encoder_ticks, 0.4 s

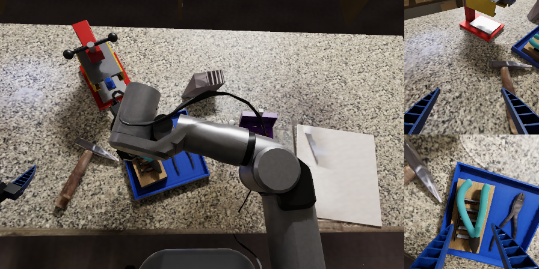R joints -110 -21 70 -70 86 -87 129, 391 108 92, 15 11 -98, 59 -81 0, 65. L joints 19 51 57 -122 -88 -78 -66, 336 426 130, 75 -29 -60, -35 -94 1, 102. Camera 156 -12 848, 34 -6 -94, -1 -100 6
795,1809,2842,1247,3030,1063,3521,65,2268,2629,2695,658,1048,1162,1303,102

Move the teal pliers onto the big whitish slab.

813,1798,2852,1216,3047,1084,3531,64,2268,2629,2695,658,1048,1162,1303,102
